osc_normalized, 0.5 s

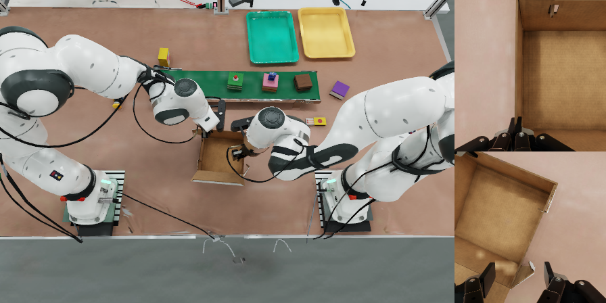R 93 -101 141, 2 13 -99, 30 -95 -12, 64. L 233 44 78, 1 -18 -98, -100 7 -3, 4. Camera -224 -12 1124, 33 -2 -95, -1 -100 1

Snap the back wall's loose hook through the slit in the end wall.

[-0.073, 0.051, -0.021, -0.060, 0.046, -0.562, -0.44, 0.000, 0.000, 0.000, 0.000, 0.000, 0.000, 1.00]
